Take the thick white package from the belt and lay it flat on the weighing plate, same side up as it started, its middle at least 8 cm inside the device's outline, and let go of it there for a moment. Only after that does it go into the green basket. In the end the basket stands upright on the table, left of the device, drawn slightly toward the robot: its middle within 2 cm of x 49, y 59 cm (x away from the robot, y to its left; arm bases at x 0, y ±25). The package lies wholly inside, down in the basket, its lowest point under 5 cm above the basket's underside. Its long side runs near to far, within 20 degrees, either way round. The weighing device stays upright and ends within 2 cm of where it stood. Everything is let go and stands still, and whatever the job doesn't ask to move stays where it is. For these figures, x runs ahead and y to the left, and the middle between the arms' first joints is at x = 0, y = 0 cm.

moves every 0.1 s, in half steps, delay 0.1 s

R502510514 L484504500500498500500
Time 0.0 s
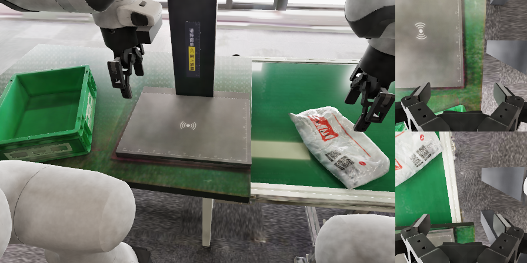C546 R584596351498600497480497402085e564509236 L462592375500600502484502401085e441509259

R504520528 L466510501500496500500
R508542559500498500500 L430520503500492500500
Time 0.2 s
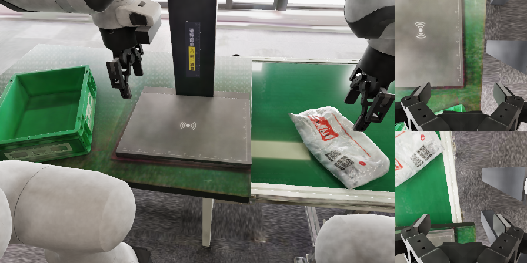C546 R585597353499600497480497402085e564507239 L459593375500600502486502401085e441509258

R509556580 L408526504500490500500
R511568597500496500500 L386530505500488500492
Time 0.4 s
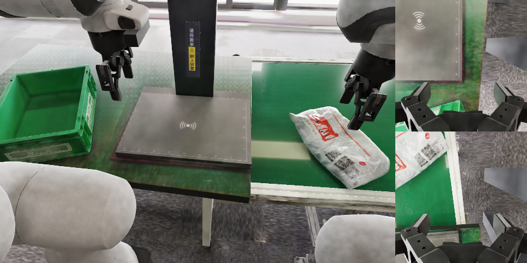C546 R586603361499600498481497402085e566504249 L450595376500600502490501400085e442509258

R512570603 L380532508500486500492
R512570605502496500500 L378534510500486500491
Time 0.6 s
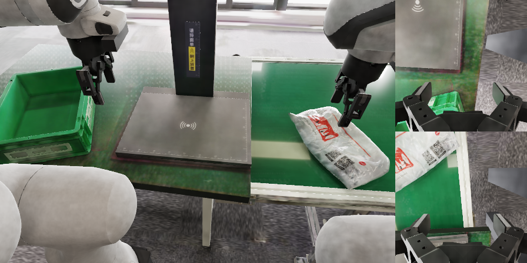C546 R587611371499600498482497402085e569501263 L437598376500600502496502400077e443508260

R514570605 L380536510500486502500
R514572603500496500500 L380534508498486502494
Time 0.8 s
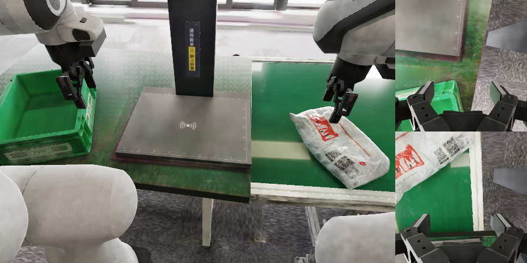C546 R588619382499600498483498401085e571501278 L424602377499600502502502400073e443506263

R514570605 L378532508498486500500
R512572607500496500500 L376532510500486500494
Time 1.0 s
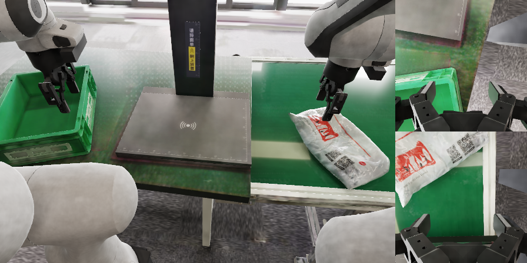C546 R590626393499600498485498401085e573504292 L412606377499600501507501400070e443504269

R512570605502496500500 L376532510500486500500
R512572603502496500500 L388530507498488500495
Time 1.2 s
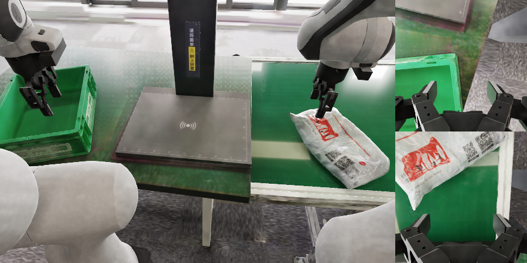C546 R591634403500600498486498401085e575508304 L399609378499600501513501401066e441503276

R512572605 L398528510498488500500
R511566597500496500500 L429520510500492500500
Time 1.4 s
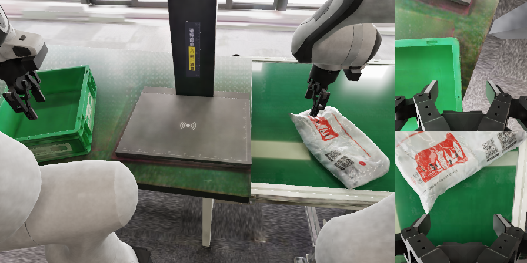C546 R592642414500600499487499401085e577515316 L387612378499600500518500402063e439502283

R512560589 L452514506500496500500
R508540561 L480504503
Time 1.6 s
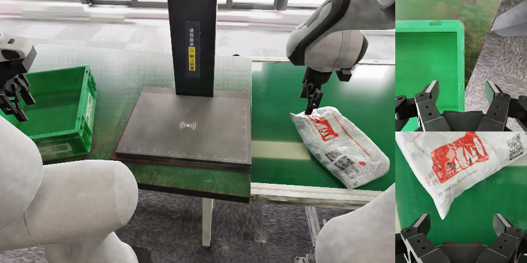C546 R593649423500600499489499401085e578521324 L382614379499600500520500402063e438501287

R506526542500498498500 L494500501
R502508518
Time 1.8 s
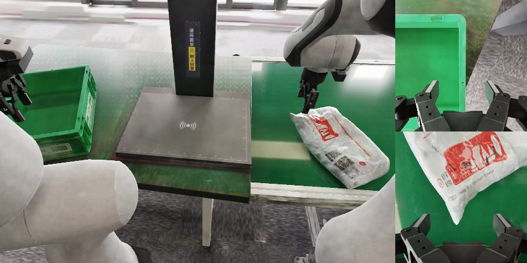C546 R594652428500600499489499401085e579525328 L381614379499600500520500402063e438501288

R501502506
hold
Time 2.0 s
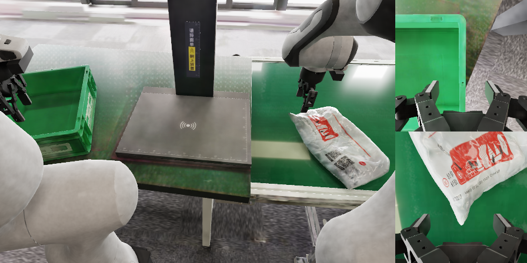C546 R594652429500600499490499401085e579526329 L381614379499600500520500402063e438501288

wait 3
R502518500 L490516499
R502536502 L479532497
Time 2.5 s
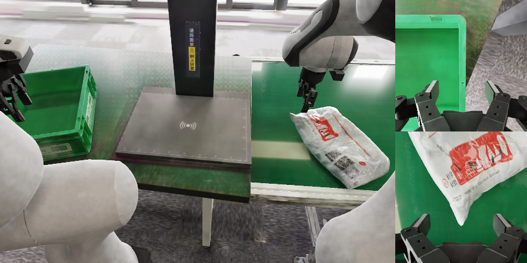C546 R594653428501600499489499401085e579526330 L381614379499600500520500402063e438501289

R501568504 L457568492
R501584504 L442588488
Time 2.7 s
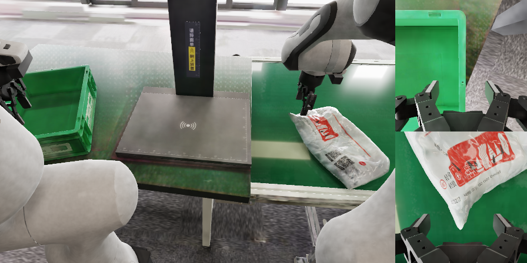C546 R594659428501600499489499401085e579529332 L378620378499600500520500402063e436501294

R501570504 L453600492
R501546504 L471596498
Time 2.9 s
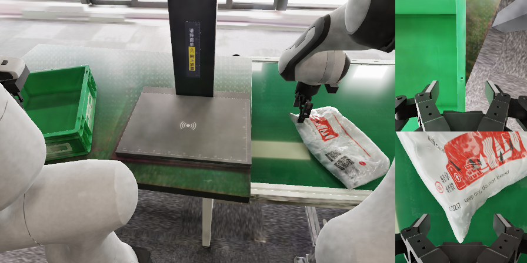C546 R594668428501600499489499401085e579533336 L372631376499600499520500402063e434502302

R501524504 L493572505
R500524502 L494552503
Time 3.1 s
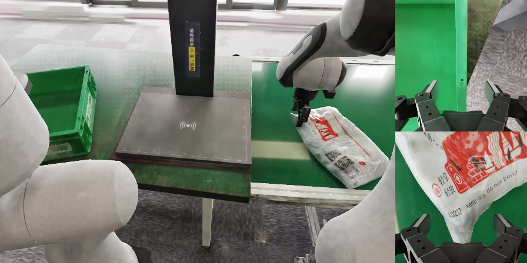C546 R594670428501600499489499401085e580535337 L371640376499600499520500402063e433504310

R500518502 L496532503
R501506504 L498528502
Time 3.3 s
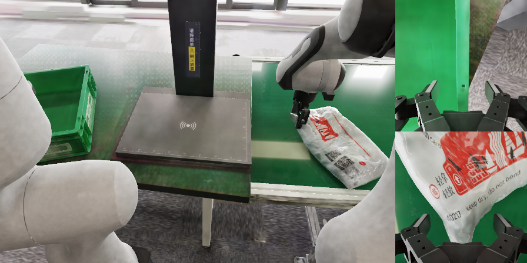C546 R594673428501600499490499401085e580536338 L371643376499600500520500402063e432505314

R500496502500500502460 L498518502502498500460
R500498500498500502460 L498506500502498500460
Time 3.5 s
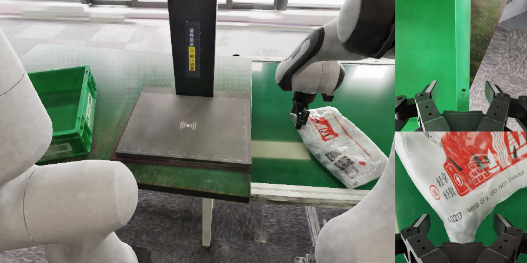C546 R594673429501600499489499401083e580537338 L371645376499600500520500402061e432505316

R500500498498500502460 L498498498500500500460
R498500502500500500460 L498498498500502502460
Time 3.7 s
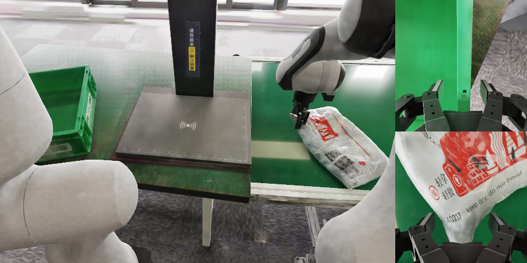C546 R594672429500600498489498401064e580537338 L371645376499600501521501402041e432505316

R498502500500500500460 L500500500500500502460
R500502500500500500460 L500500500500500500468
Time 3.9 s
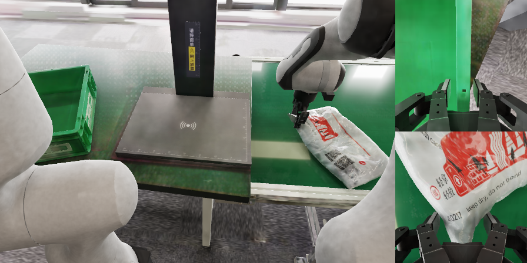C546 R594673429500600498490498401058e580537338 L371645376499600501520501402023e432505316

R502500500500500500460 L500502500498500500478
R502500502500500500460 L498500500500500500485
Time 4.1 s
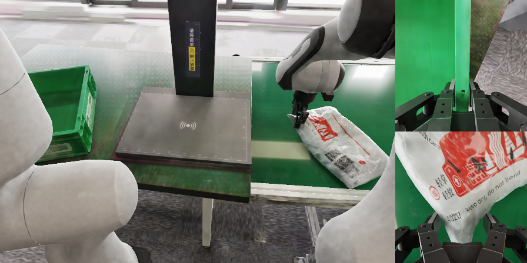C546 R594673429500600498489498401057e580537338 L371645376499600501520501402015e432505316

R500500502500500500460 L498500500500500500485
R500502500 L498500500500500500485
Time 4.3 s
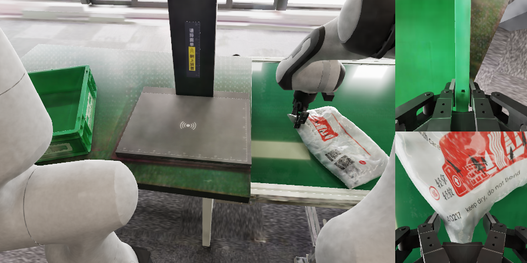C546 R594672429500600498489498401057e580536338 L371645376499600501520501402015e432505316

R500488500 L498496500
R500474500 L498492500
R500452500 L498490500
R499440496 L500488500
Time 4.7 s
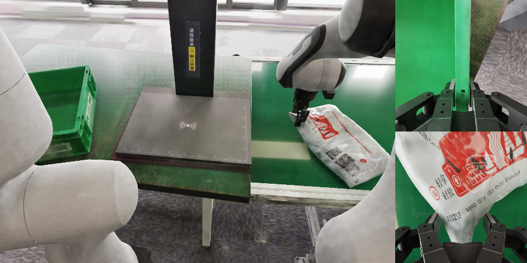C546 R594670429500600499489499401057e580535337 L371645376499600500520500402015e432505316

R499448494 L500490500
R499462494 L500492500
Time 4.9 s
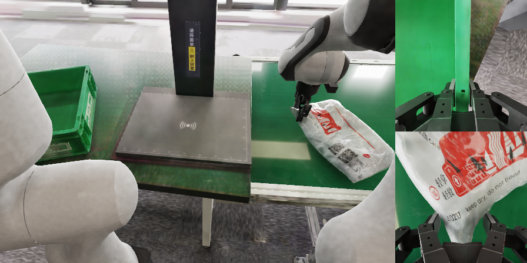C546 R594662429500600499489499401057e580532334 L371644376499600500520500402015e432505316

R499486494 L498494502
R499496496 L498494502
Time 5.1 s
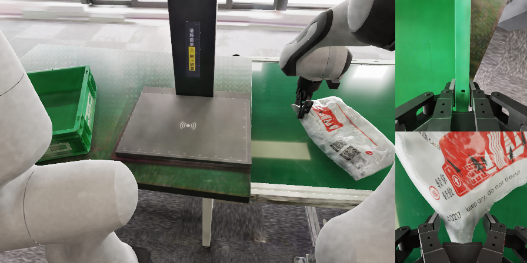C546 R594660429500600499489499401057e579530333 L371644376499600500520500402015e432505315

L498494502
L498494502
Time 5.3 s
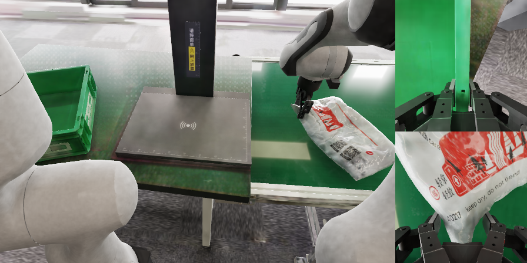C546 R594660429500600498489498401056e579530333 L371644376499600500520500402015e432505315

L500494502
hold
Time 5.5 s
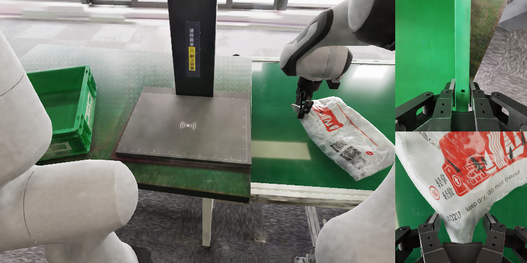C546 R594660429500600498489498401056e579530333 L371644376499600500520501402015e432505315

hold
hold
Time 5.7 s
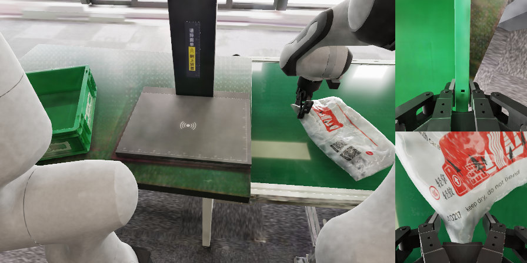C546 R594660429500600498489498401056e579530333 L371644376499600501520501402015e432505315

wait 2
R487492496500498500490 L500500500500506500490
R477484491500496500490 L502500502500510500490
R453470484500492500490 L506500503500518500490
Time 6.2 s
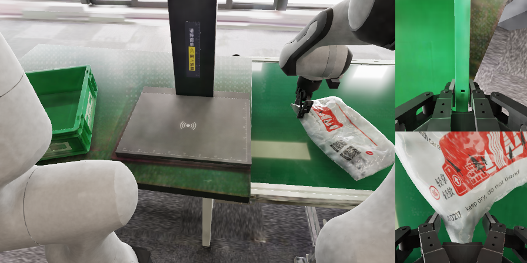C546 R592659428500600498491498400056e578529332 L371644377499600501517501401015e432505314

R441462480500488500490 L511502505500522500490
R421450470500484500490 L515502510500530500490
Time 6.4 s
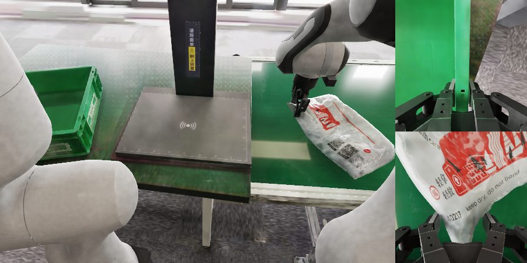C546 R586655426500600498495498400056e576525329 L372644377499600501509501400015e432505314

R411442466500484500490 L516502514500532500490
R400434461500482500490 L514500516500530498490
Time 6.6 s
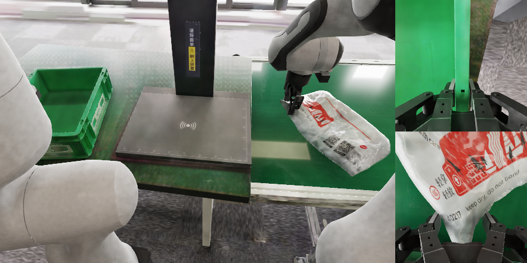C546 R578650424500600498500498400056e574522326 L373644378498600501500501400015e432505315

R396432459500482500490 L510500515498524498490
R394436460500482500490 L506502511498518498490
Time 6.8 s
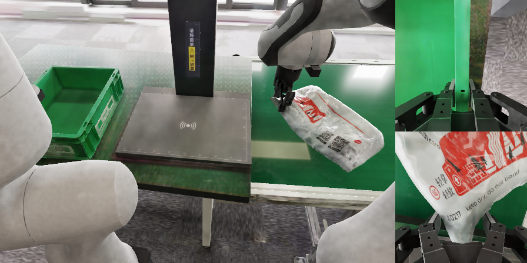C546 R567643420499600498507499400056e571517320 L374644379499600501489501401015e433505315

R396440459500480500490 L503506510500512500490
R390452460500478500490 L503510504500506500490
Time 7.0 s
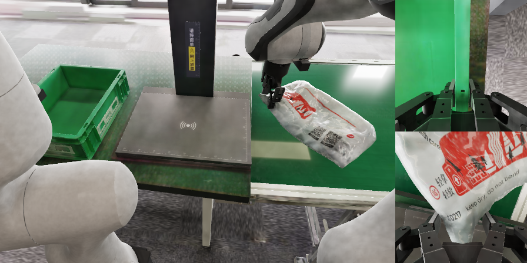C546 R553634415499600498517499401056e567512313 L374644381499600501483501402015e433505316

R386460459500478500490 L502510500
R380476460500476500490 L502508500498502498533
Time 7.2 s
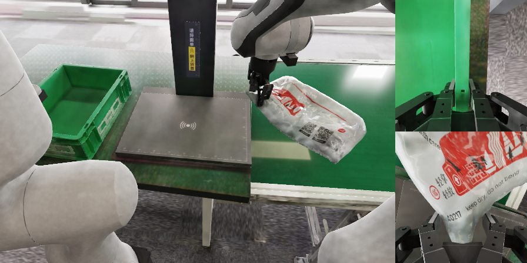C546 R540630410499600498526499403056e565510309 L375644381499600501482501402015e433505316

R380486460500476500490 L500506500498502498533
R378496464500476500490 L500504500498502500532
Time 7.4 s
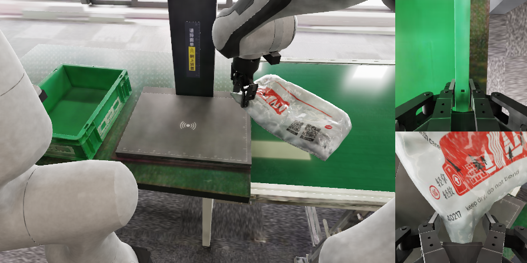C546 R526628405499600498535499406056e562509307 L374644381499600501481501402025e433505316

R378500464500476500490 L502504498498500498524
R377500468500474500490 L503486496498500498515
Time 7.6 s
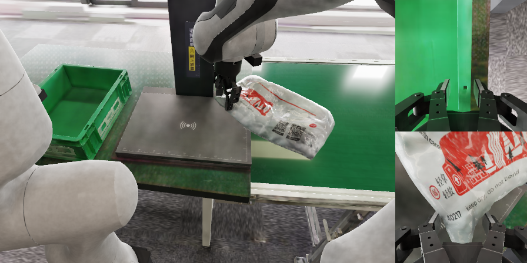C546 R513628401498600498544499410056e559509306 L375644381499600501481501402042e433505316

R375500472500474500490 L502466498500500500506
R374500477500472500490 L506426497
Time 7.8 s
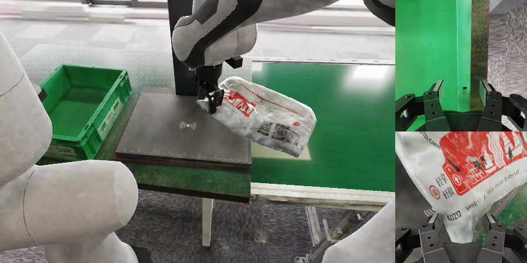C546 R499628397498600498553499415056e556510307 L375641382499600502481502402049e433504313

R374500477500472500490 L511402490
R372506481500472502490 L529396488496500499510
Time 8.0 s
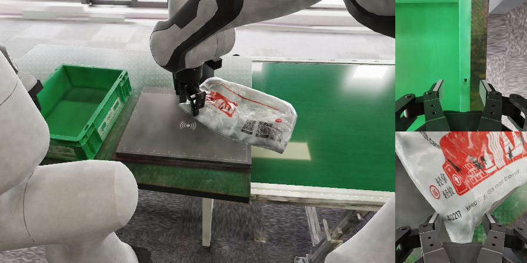C546 R486628394498600498562499421056e552512310 L376630382499600502481502402049e435502303

R373512483500470502490 L543402486496500499510
R381518488500470500490 L541436490496500501510
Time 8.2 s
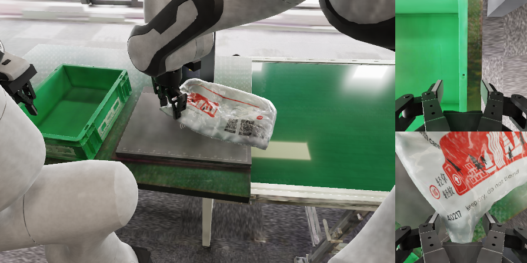C546 R472629391497600498571500429056e548516313 L380619380499600501481501402059e437501293

R388518493500472500490 L529458492
R415524499500480500490 L509490493
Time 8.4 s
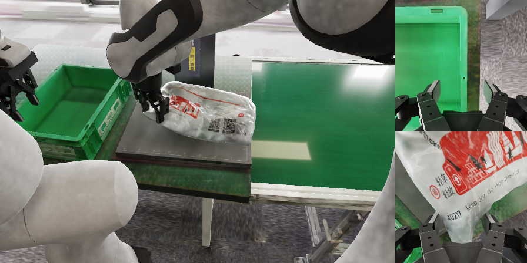C546 R463631390498600497576500435056e544519316 L382615380499600501481501402061e438501288

R439532500500486500490
R476538503500494500490 L500504498
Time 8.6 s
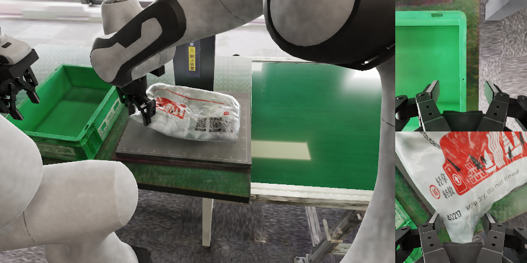C546 R453634389498600497581500442055e540524320 L383613380499600501481501402062e438501287

R493536505 L500504498
R503528506 L500504498
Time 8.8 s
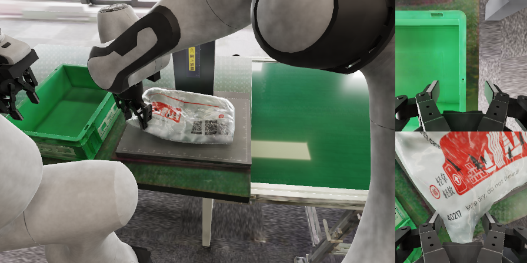C546 R453638389498600496581500442055e538526321 L383614380499600501481501402062e438501287

R499524504
R496512503
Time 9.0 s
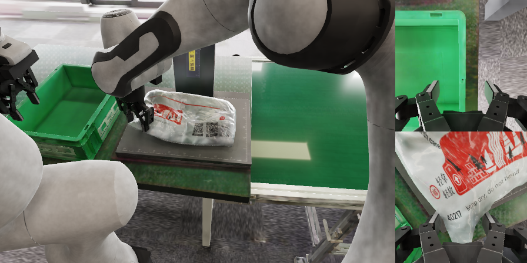C546 R453640389498600497581500442055e538527322 L383614379499600501481500402062e438501287

R497508504
R499504504
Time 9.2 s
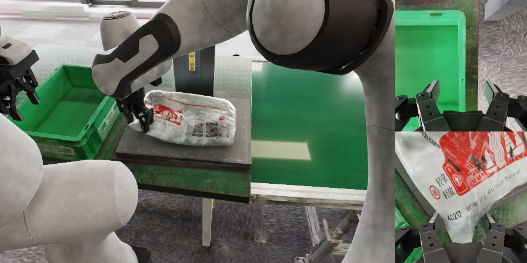C546 R453641389498600497581500442055e538527322 L383614379499600501481500402062e438501287

R499504504
R499504504
R498504502
R498504502
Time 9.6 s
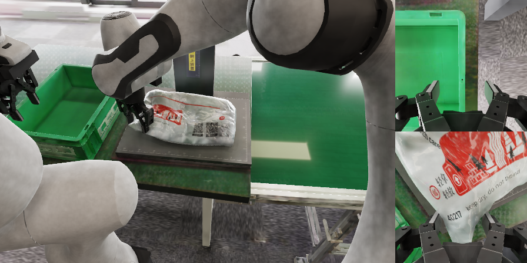C546 R453641389498600497581500442055e538527322 L383614379499600500481500402062e438501287

R498504502
hold
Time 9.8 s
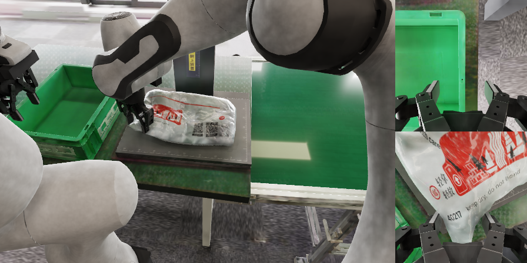C546 R453641389498600497581500442055e538527322 L383614379499600500481500402062e438501287

hold
hold
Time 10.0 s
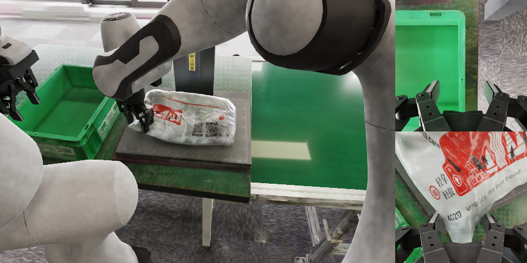C546 R453641389497600497581500442055e538527322 L383614379499600500481500402062e438501287

hold
R500498500500500498530
R500498500500500498530
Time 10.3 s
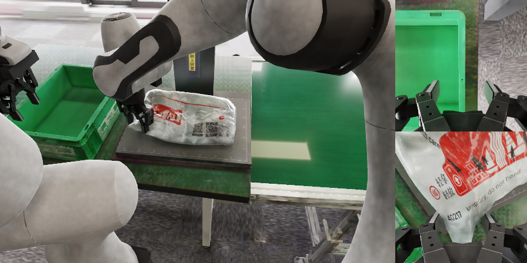C546 R453641390497600497581500442055e538527322 L383614379499600500481500402062e438501287

R500496498500500500530
R500494498500500500523
